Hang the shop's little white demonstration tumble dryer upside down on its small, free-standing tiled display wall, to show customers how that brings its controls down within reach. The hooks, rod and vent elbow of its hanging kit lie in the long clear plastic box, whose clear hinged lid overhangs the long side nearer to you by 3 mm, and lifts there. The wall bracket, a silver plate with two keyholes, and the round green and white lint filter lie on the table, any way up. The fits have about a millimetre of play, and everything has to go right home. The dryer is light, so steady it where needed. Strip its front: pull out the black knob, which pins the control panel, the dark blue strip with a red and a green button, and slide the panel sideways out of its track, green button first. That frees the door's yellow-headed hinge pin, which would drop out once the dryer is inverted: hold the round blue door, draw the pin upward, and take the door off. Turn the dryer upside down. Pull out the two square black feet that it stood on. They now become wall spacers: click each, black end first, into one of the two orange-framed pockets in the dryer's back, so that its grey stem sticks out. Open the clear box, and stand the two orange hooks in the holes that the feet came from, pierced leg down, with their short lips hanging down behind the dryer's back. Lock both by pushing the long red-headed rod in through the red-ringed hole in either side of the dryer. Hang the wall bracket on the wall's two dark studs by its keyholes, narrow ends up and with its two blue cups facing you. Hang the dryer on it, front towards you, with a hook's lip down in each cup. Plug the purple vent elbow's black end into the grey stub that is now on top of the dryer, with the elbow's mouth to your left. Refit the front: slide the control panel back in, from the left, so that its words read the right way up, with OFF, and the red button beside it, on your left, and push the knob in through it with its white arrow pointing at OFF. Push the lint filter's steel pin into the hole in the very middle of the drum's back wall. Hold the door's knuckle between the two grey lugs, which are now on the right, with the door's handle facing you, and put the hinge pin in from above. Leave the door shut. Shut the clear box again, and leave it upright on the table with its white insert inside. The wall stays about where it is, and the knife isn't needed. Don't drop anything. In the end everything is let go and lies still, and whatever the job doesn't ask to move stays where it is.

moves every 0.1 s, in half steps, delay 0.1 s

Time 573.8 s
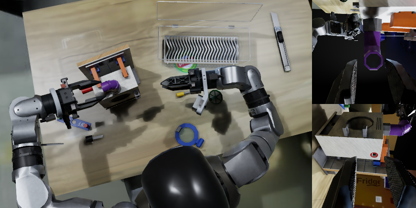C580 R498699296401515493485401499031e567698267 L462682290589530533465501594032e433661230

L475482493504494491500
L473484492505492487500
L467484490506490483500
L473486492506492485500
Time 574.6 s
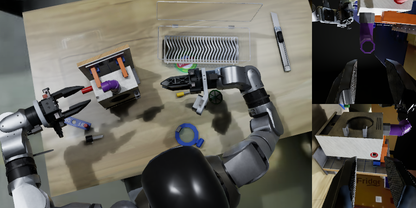C580 R498699296401515493485401499031e567698267 L453681287588514546453506588032e432664224

L487496500511472459500
L485496499508472460500
L483496500508470462500
L479498499508468462500
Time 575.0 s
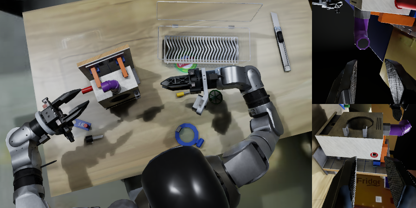C580 R498699296401515493485401499031e567698267 L451682286580493560441515580032e431668219

L479498499506466462500
L477500498503466463500
L476502495501466464500
L476504495501466464500
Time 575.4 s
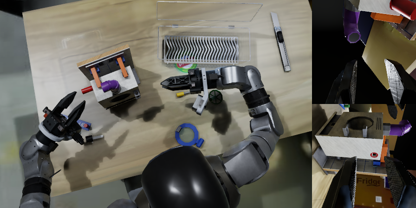C580 R498699296401515493485401499031e567698267 L448684286563477574432528567032e431670214

L476506495499466463500
L474508497498466465500
L474510495496468466500
L476512495494470470500
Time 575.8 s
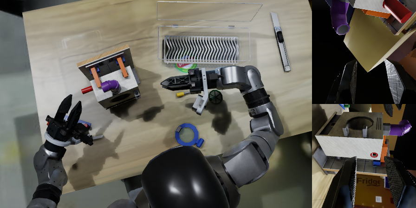C580 R498699296401515493485401499031e567698267 L445686285543468584427543553032e431672211

L482508496496476475500
L482508496495478479500
L483512494495480479500
L486514493495482479500
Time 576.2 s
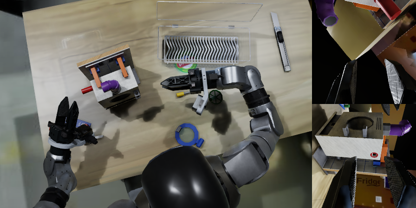C580 R498699296401515493485401499031e567698267 L442687285525465590427555542032e432674210

L487512495496484483500
L491510496495486485500
L491512495495486485500
L489514494494486483500
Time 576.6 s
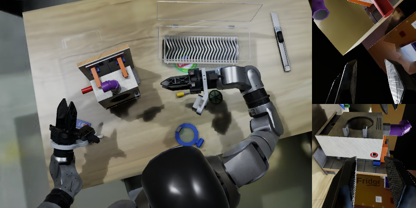C580 R498699296401515493485401499031e567698267 L440688285514465593429562534032e432675209

L489514494494486483500
L491512495493488485500
L492514493495488485500
L492514493495488485500
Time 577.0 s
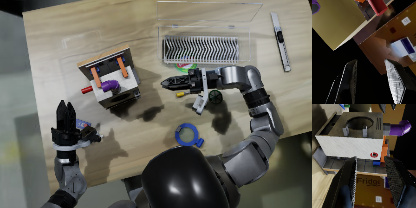C580 R498699296401515493485401499031e567698267 L439689284504467594432569527032e432676209

L489514494495486485500
L491514495493488485500
L492514493493488485500
L494512493494490487500
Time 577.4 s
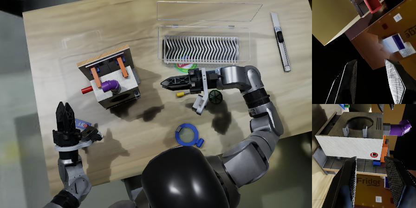C580 R498699296401515493485401499031e567698267 L437691284495470595436574520032e432676208

L498510495496494492500
L501508496
L501508496
L502508494
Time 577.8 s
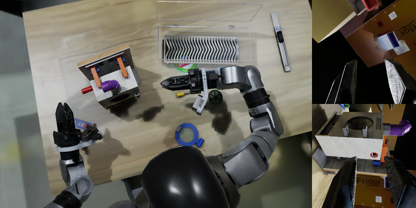C580 R498699296401515493485401499031e567698267 L436691284491471595438577517032e433677208

L502508494
L502508494
L501506496
L501506496
L502506494
L504506495
L504506495
L501506496
L501506496
L494516493494490487500
L486524491488480474500
L479528488485474465500
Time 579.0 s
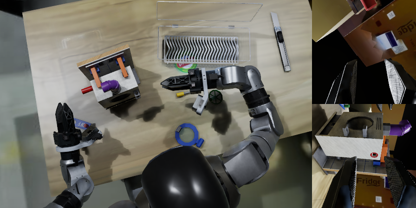C580 R498699296401515493485401499031e567698267 L435692283487473595441579514032e433677208

L479528488486472463500
L479530488487472461500
L481532489487474461500
L479532488485474460500
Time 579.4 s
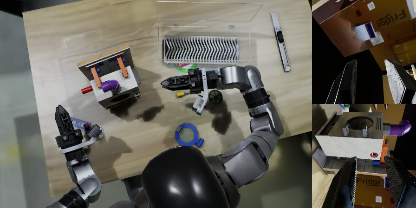C580 R498699296401515493485401499031e567698267 L431697282467485593458591499032e433679209

L479532488485476460500
L481534487486478458500
L481534487486480456500
L483532487488482457500
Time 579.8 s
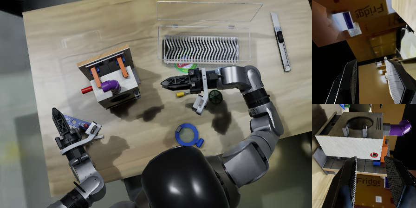C580 R498699296401515493485401499031e567698267 L427702281452502588480597487032e434681208

L485532490489482455500e506514485
L486532491491484456500e507512481
L488524493493486455500
L489522494493490455500
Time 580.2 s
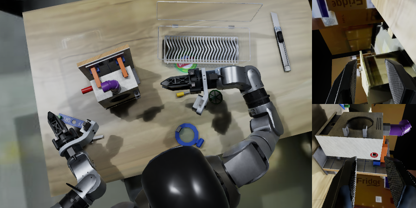C580 R498699296401515493485401499031e567698267 L424707279444522580508597479032e434683206

L492526493494492453500
L490524492496494454500
L488524491496494454500
L488522493496496454500
